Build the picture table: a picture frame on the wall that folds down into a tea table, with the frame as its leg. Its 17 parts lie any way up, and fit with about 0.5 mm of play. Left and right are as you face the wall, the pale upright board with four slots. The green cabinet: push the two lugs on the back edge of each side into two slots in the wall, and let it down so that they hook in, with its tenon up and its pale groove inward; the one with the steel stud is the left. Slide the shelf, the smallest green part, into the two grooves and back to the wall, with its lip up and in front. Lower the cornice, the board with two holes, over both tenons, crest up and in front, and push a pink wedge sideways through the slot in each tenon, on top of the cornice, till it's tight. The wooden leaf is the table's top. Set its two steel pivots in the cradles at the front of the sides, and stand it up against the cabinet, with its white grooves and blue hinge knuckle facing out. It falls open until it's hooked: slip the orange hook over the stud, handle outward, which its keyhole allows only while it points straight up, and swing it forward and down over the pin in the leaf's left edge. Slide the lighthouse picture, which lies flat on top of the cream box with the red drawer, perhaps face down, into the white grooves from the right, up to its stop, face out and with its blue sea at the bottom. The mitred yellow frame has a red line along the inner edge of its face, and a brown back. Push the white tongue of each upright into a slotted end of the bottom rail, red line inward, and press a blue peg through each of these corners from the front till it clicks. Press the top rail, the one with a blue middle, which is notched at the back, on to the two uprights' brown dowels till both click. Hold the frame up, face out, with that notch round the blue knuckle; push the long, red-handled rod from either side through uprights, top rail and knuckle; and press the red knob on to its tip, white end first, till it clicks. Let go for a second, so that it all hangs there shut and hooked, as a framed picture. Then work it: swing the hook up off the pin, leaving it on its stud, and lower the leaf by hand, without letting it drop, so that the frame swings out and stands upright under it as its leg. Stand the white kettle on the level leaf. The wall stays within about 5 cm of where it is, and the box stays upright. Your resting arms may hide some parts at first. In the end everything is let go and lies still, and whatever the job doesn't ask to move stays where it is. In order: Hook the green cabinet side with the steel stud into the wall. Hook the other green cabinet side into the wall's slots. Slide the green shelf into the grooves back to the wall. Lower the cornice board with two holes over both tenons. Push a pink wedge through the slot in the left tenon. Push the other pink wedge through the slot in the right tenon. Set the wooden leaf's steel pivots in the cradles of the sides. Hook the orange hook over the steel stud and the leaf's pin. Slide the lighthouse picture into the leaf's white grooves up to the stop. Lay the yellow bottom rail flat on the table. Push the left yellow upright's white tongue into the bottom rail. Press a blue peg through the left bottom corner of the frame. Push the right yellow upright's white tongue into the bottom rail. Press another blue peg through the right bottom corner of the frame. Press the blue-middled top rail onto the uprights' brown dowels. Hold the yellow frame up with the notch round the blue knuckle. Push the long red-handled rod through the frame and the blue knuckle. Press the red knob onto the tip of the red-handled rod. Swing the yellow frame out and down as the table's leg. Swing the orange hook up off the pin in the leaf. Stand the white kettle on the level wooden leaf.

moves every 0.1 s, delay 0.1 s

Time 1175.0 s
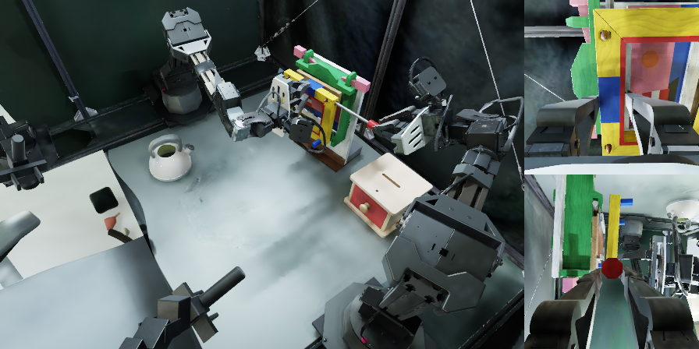C549 R559624395440545566427503432018 L527626431572506569504400504025

R493499511 L499503500
R493499511 L500503499
R494499510 L499503500
R495499509 L500503500
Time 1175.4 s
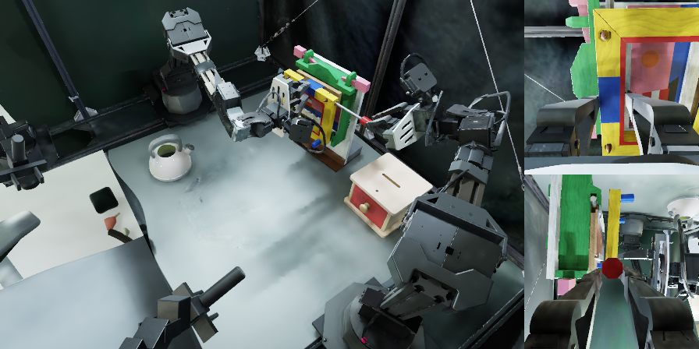C549 R556624398440545566427503432018 L527626431572506569504400504025

R496499508
R496499508
R496499508
R496500508 L500502500
